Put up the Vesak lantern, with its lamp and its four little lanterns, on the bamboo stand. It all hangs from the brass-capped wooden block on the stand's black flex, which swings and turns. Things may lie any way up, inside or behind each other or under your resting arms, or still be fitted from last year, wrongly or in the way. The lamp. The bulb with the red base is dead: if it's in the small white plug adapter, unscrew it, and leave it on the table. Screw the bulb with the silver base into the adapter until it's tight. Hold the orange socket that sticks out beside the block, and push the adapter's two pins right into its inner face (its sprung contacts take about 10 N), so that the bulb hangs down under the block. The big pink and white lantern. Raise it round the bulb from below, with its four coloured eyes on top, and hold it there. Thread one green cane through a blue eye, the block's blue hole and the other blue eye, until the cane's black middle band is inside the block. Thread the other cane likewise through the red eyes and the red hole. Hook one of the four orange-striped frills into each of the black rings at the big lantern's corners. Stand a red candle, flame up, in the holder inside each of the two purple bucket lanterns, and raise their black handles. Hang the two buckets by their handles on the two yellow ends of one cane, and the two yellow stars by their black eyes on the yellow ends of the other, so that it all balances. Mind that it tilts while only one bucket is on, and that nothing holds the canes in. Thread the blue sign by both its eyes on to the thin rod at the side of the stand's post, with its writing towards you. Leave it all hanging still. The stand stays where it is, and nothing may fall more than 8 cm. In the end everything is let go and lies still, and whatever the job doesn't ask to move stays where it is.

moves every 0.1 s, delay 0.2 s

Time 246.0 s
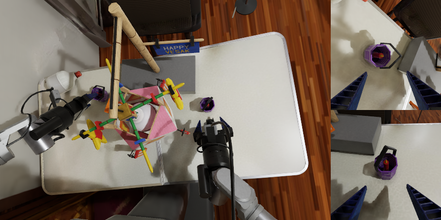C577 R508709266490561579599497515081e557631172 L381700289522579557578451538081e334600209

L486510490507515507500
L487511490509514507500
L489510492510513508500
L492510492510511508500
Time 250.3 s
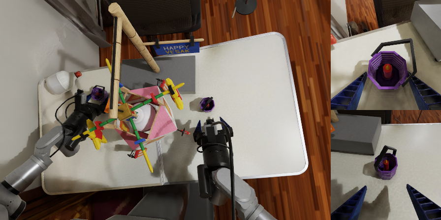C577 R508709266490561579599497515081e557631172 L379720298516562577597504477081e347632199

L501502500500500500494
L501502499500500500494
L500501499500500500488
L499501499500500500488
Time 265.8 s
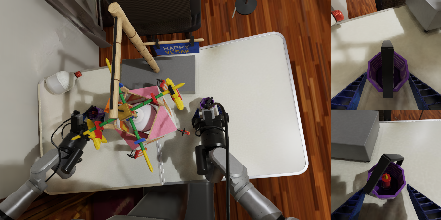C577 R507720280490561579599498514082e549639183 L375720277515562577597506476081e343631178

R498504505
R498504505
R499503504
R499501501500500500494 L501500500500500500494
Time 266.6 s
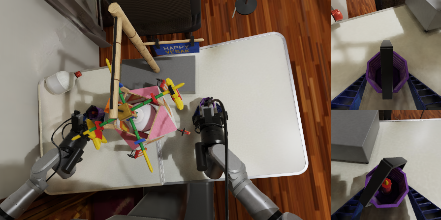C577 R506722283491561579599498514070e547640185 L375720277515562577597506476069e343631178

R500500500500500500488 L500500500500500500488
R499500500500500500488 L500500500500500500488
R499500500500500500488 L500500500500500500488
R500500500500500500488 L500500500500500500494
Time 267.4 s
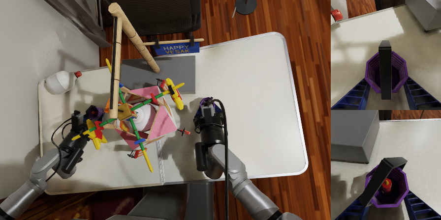C577 R506722283491561579599498513058e548640185 L375720277515562577597506476058e343631178

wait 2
R504489499 L500490500
R509478498 L500480500
R510471495501496500500 L500473500500501500500
R510469492501493499500 L501473499500502499500
R508474488501487498500 L501468500501505498500
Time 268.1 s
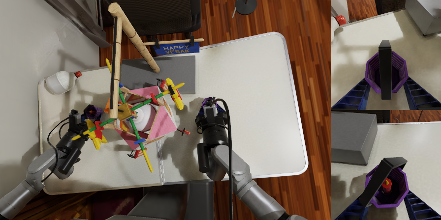C577 R510714281489561578599497517058e555633185 L375713277516562577597506475058e338624179

R504478487501482497500 L501465500502507498500
R504482484500481497500 L501462502502509498500
R502482484499481498500 L502462502502511497500
R501489489499488499500 L500476502502507499500
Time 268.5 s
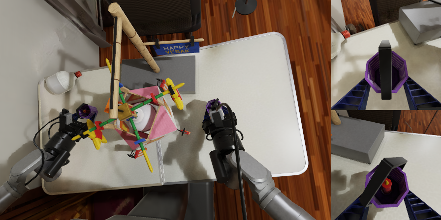C577 R513706277475561575593494537058e564622184 L376701276524561576594504467058e333615180

R501488490500488500500 L501477502502507499500
R500484485499483500500 L504469502502511497500
R504481482499481498500 L503460507502513497500
R500479482499480499500 L505462507501513498500
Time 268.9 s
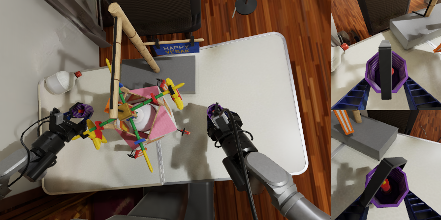C577 R513700271460562567583494556058e570608186 L377689277537557573589502454058e329604182

R497477481498480500500 L509463510500514498500
R498476481498481499500 L511464513500514499500
R496475479498481499500 L513468515500514500500
R493475478498480499500 L517470516499515500500
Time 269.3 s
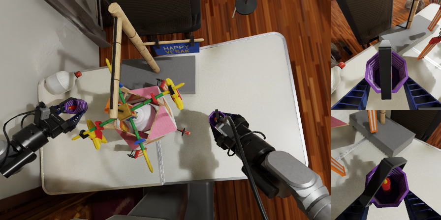C577 R513691263444564552564494577058e574593189 L381674280553556564578499437058e327591188

R491473477498481500500 L519472518500515500500e505483528
R488472476498481500500 L520474520501514500500
R485473476497482500500 L522480519500512501500
R484474478496483501500 L524483519501510501500
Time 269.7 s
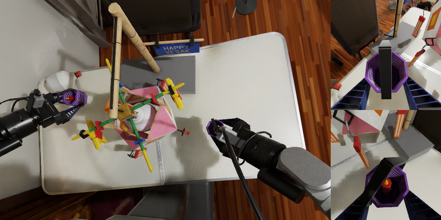C577 R510680253432566532540497591058e574580191 L389663286565556551563497422058e329585198

R488481485497488501500 L518488513501507500500
R487482486498488502500 L517489512501506499500
R482479481497486503500 L520490514500507500500
R484480485498488502500 L519490513500506500500
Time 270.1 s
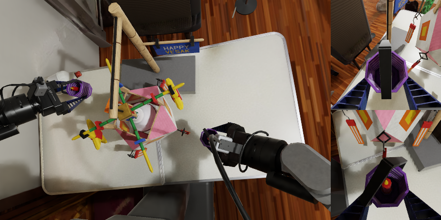C577 R504672245426566514521502598058e573575192 L398658292571556543553498415058e331586207

R483480485499488503500 L519490513501506500500
R480479482498487504500 L522491514501507500500
R482482485498489503500 L520491513501506500500
R480482486500489502500 L519491513500505500500
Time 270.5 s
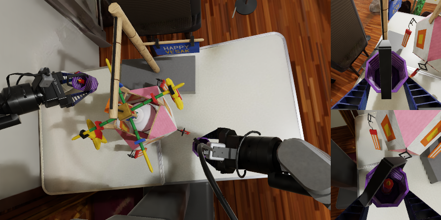C577 R497664238422563498503507600058e573574193 L407655297575556535544498410058e335588214

R477480483501487503500 L522492513500506500500
R479482485501488503500 L521492512501506500500
R480483485502488502500 L519493512500505501500
R477481483502487501500 L522492513499505502500
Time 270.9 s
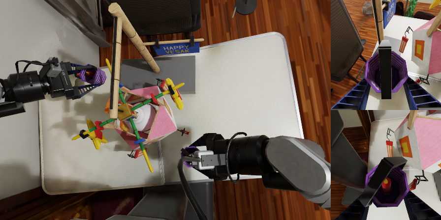C577 R489657232422561485487507599058e573574195 L415652301577556529536499407058e340590222

R479483485502489501500 L521492512500505502500
R480485486503489501500 L519493512501505502500
R481486486502490501500 L518495511500504502500
R482486487502490501500 L517494510500504501500
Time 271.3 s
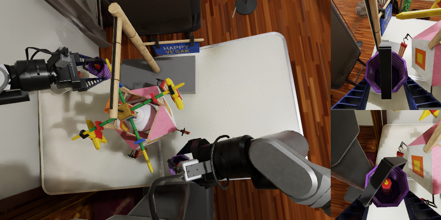C577 R481651226424561475472504596058e572575198 L423649305578559523529499404058e347591229

R486489491502492500500 L512495508500503501500
R489491493502494500500 L509497507500502502500
R491493493502495501500 L508497505
R492494494501496501500 L507497504500501501500
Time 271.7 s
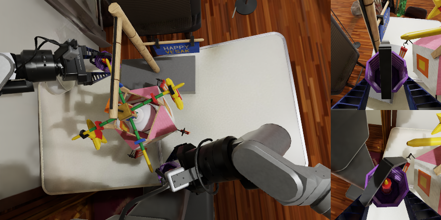C577 R475647222427561468462502592058e571577202 L429648308577560519525500403058e352591234

R493495495501496500500 L505498503
R495496496501497500500 L505498503500501500500
R495496497501497500500 L504499502
R495496497 L504499502500501500500
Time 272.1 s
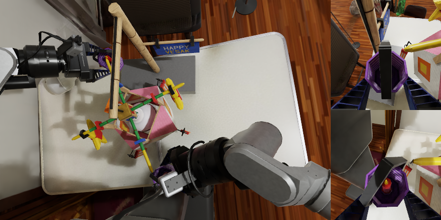C577 R472645220429561465457501590058e570578204 L432647309577561518523500403058e355591237

R495496497501497500500 L504498503500501501500
R496497497 L504499502
R498498498 L502499501
R499498499
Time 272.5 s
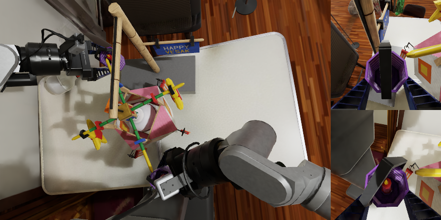C577 R471644219430561464455501589058e570578205 L433646310577562517522500402058e356591238

hold
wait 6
R498501505 L502500495500501501500
R496502510501500501500 L503500490
R495502514 L503499487
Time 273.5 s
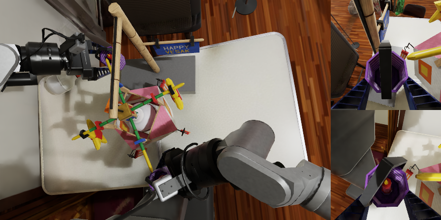C577 R470643219430561463454501589058e570579206 L434647309577562517521500402058e356590237

R495502514 L504500486
R494502514 L505501485
R494502515 L505501485
R495501514 L505501486
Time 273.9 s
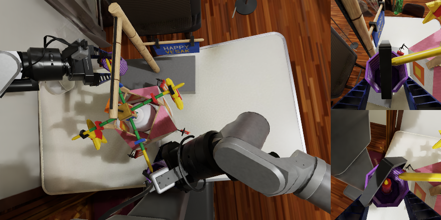C577 R468644225429561464454499589058e568582211 L436646303576562517521501402058e353588235

R495501513 L504501487
R497502509 L502501491
R498503507 L501503494
R498505506 L500505496
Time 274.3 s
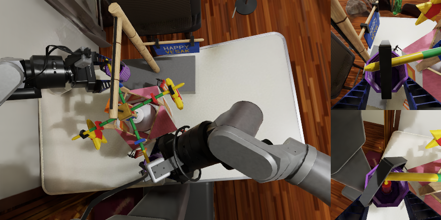C577 R466644229429561464454499589058e566585214 L439646299577562517521501402058e351588234

R498505506 L499506497
R499504504 L498504498
R500504502 L498505499
R501506501 L498506500
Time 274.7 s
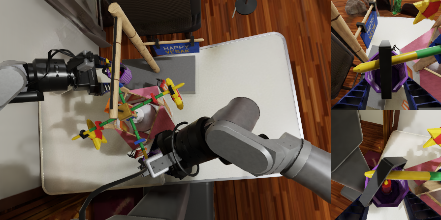C577 R465645231429561464454499589058e565586215 L439648298577562517521500402058e350588233

R501507501 L498508500
R500506501 L499505501
R500503501 L499503501
R500502501
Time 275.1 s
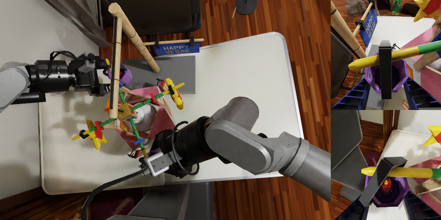C577 R465647231429561464454499589058e565586216 L439649298576562517521500402058e350588233

R501502501
R501502501
R501502501
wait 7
R500501500 L500501499
R500502500 L500502500
hold
hold
R500501500500500499514 L499502499500500501515
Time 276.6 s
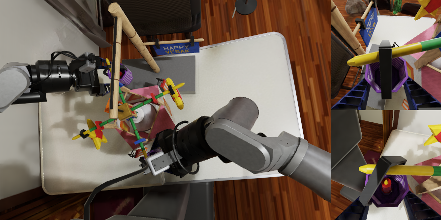C577 R465647231429561464454499589058e565587216 L439650298576562517521501402058e350589233

R500501500500500499513 L499502499500500501515
R500499500500500500509 L500500499500500500510
hold
hold
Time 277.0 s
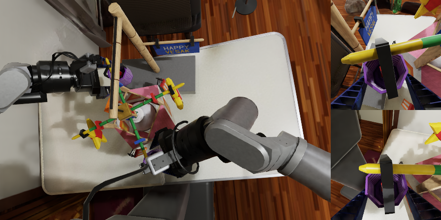C577 R465648231430561464454499589070e565587216 L438651298576563517521501402072e350589233

hold
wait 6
R506495503 L494494499
R511490506 L487489497
R515488509 L483487496
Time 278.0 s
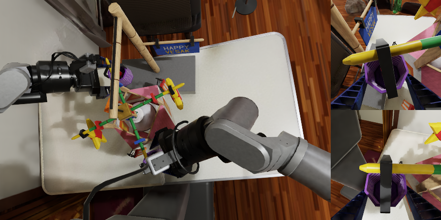C577 R466647231430561464454500589070e565586215 L438650298576563517521501402072e349588232

R516487509 L483488495
R521485508 L478486494
R526484506 L474484494
R518491504 L482490496
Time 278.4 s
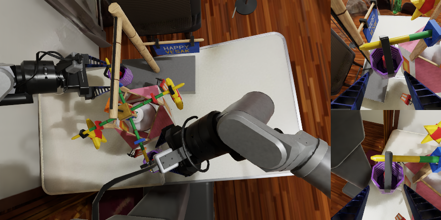C577 R473641233430561464454499589070e567582212 L430644296576562517521501402072e346585229

R515493503 L485493496
R517491502 L484492495
R518491503 L482491497
R514493502 L486493497
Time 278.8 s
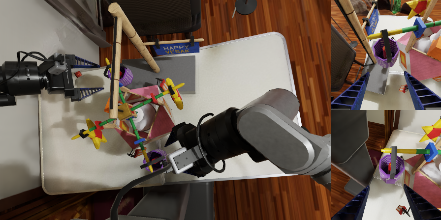C577 R481637234430561464454499589070e569578208 L422639295576563517521501402072e342583225

R508496502 L491497498
R507497502 L493497499
R507497501 L493497498
R507497502 L492497499
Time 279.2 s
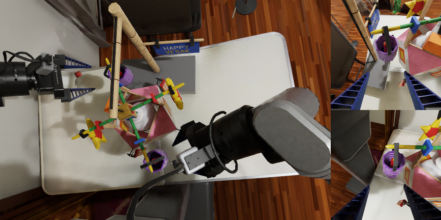C577 R485635234430561464454499589070e570576205 L418637294576563517521501402072e340581223

R506497501 L493498499
R506497501 L494498499
R505498501 L494497499
R505498502 L494497499
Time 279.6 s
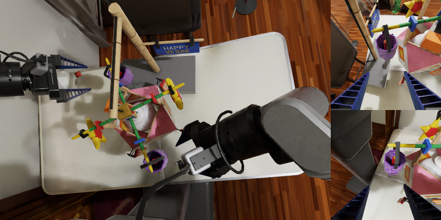C577 R488633234430561464454499589070e570575204 L416636294576563517521501402072e340580221

R504498501 L495498499
R502499501 L497500499
hold
hold
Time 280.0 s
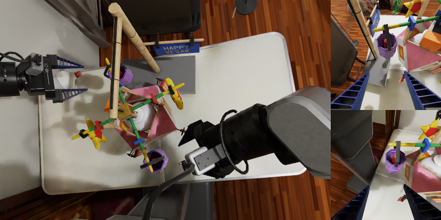C577 R489633235430561464454499589070e570574203 L414635293576563517521501402072e339580221

hold
hold
hold
hold
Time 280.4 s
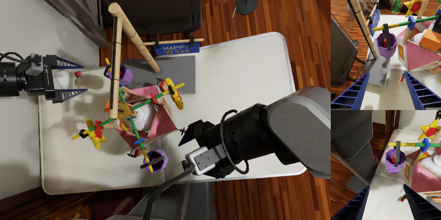C577 R489633235430561464454499589070e570574203 L414635293576563517521501402072e339580221

hold
hold
hold
hold
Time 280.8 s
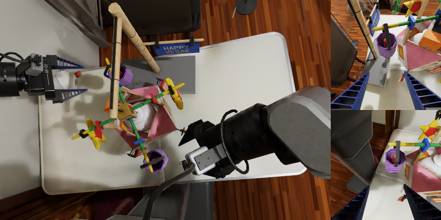C577 R489633235430561464454499589070e570574203 L414635293576563517521501402072e339580221

hold
hold
hold
hold
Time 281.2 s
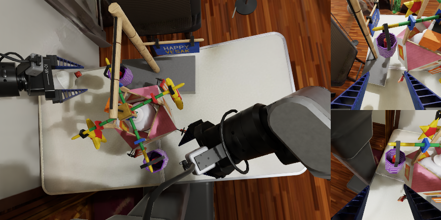C577 R489633235430561464454499589070e570574203 L414635293576563517521501402072e339580221

done
